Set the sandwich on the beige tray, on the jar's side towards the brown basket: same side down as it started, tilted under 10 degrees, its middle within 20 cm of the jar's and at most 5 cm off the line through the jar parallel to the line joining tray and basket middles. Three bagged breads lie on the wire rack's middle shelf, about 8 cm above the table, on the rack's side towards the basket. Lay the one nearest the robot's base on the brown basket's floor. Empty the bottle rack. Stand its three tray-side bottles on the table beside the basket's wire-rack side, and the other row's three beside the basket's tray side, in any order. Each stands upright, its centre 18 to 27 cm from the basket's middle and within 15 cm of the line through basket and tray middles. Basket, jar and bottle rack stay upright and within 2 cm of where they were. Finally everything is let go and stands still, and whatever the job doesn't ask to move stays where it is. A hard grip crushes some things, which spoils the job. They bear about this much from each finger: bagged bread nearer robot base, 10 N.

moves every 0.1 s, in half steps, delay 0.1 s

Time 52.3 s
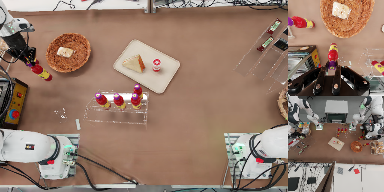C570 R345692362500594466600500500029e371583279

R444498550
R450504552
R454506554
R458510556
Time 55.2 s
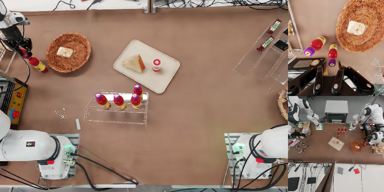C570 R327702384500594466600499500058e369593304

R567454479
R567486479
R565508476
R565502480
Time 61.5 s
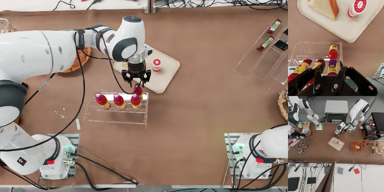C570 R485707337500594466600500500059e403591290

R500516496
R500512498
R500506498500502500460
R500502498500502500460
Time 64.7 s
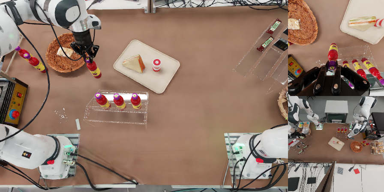C570 R420689366494594466598500482029e385584284

R433490531500506500490
R435490532498506500490
R435490530498508500490
R435490532500508502490
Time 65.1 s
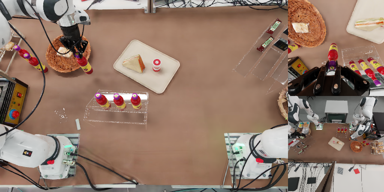C570 R407688372493594466597499477029e383585285

R435488532500506502490
R435490530500506500490
R433490531498506500490
R433490531500506502490
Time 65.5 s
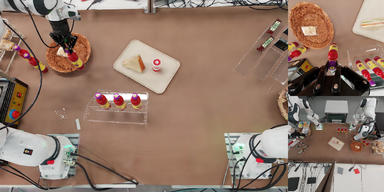C570 R393687378491594467596499473029e381586289

R435488532500506502490
R435488530500508500490
R433490529498506500490
R433490531498506502490
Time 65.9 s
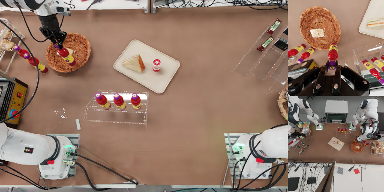C570 R379686384490594468595499469029e379587292

R435490532500506502490
R437488530500506502490
R433488529500506500490
R433490531498508500490
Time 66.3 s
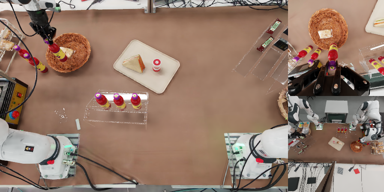C570 R366684391488594468594500465029e378589297

R433490531498508500490
R433488529498506502490
R433488531500506502490
R435488532500506500490
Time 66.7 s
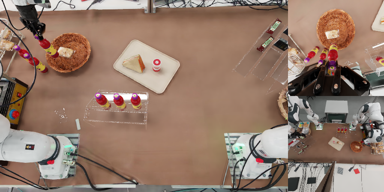C570 R352683397486594469592500460029e375593303

R435490532500506500490
R433488529498506500490
R435488530498506502490
R435488532498506502490
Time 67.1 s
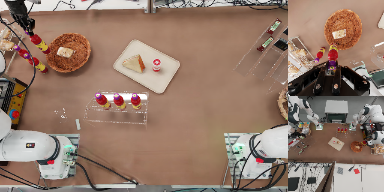C570 R339682403485594469590499456029e372597309

R433488531500506502490
R433488529500506500490
R433494529500506500490
R435500530498506500490
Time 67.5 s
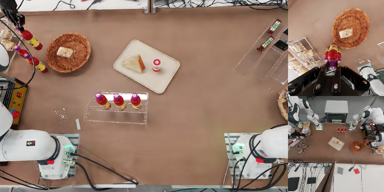C570 R325681410484594470588500452029e368603316

R451528524
R467550517498504502490
R490566508
R496566502
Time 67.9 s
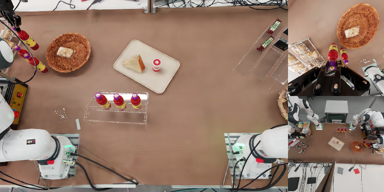C570 R318692413483594470586499449029e365609321

R498560498
R496536500
R498528500
R498524500
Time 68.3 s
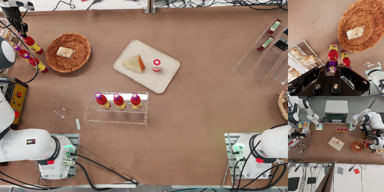C570 R318701413483594470586499449029e364611322

R498530500
R498526500
R498514500
R498508500
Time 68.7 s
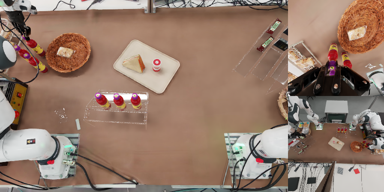C570 R318708413483594470586499449029e364612323

R498508500
R498512500
R498510500
R496508500
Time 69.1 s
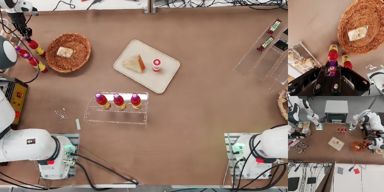C570 R318710413483594470586499449029e364612323

R496506500
hold
hold
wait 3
R498502500500498500530
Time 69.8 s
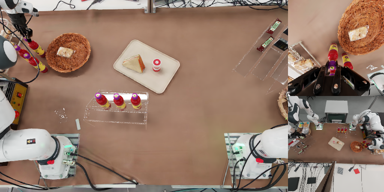C570 R318711413483594470586500449029e364612324

R498502500500498500529
R500478500500500500529
R500450502502500500522
R521418485500498500512
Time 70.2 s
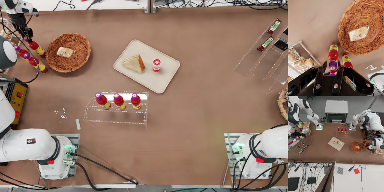C570 R318707414483594471586500450055e364611322

R537412467498494500500
R554444456498492500500
R556476454500492500500
R556496452500492500500
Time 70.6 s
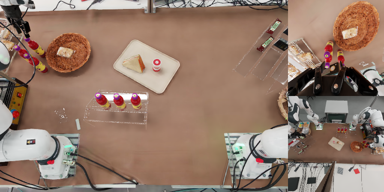C570 R327695406485594469589499454059e367602315

R556492456500492500500
R558484454500492500500
R558486454500492500500
R558488454500492500500
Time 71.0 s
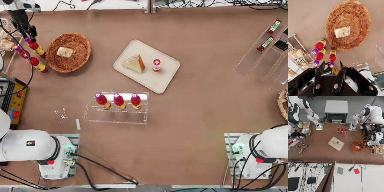C570 R339693397486594468591500459059e371595306

R558488456500492500500
R556488454500492500500
R556488454502492500500
R556486454502492500500
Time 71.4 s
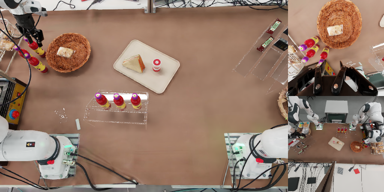C570 R351691388488594468593500464059e373590298

R558486454500492500500
R558488454500492500500
R558488454500492500500
R556488454500492500500
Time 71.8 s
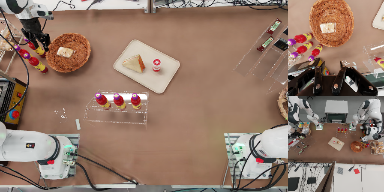C570 R363689379489594467595500469059e375586289

R556486456500492500500
R556488454500492500500
R558486454500492498500
R558486452500490498500
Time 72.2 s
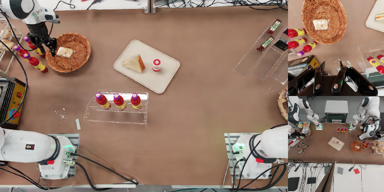C570 R375687371491594467597500474059e377583280

R556486454500490500500
R556488454500492500500
R558488454500492500500
R556486454498492500500
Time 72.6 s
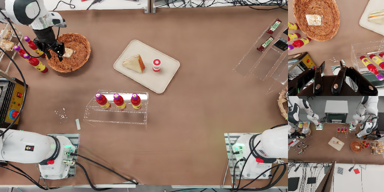C570 R385685363493594467598500479059e377581273

R558486454498492500500
R558486456500492500500
R556488454500492498500
R556488452500492498500
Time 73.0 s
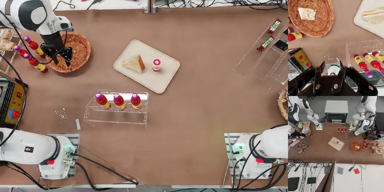C570 R398682353495594466599500485059e378580265

R556488454500492500500
R558486454500492500500
R558486454500492500500
R556486454498490500500
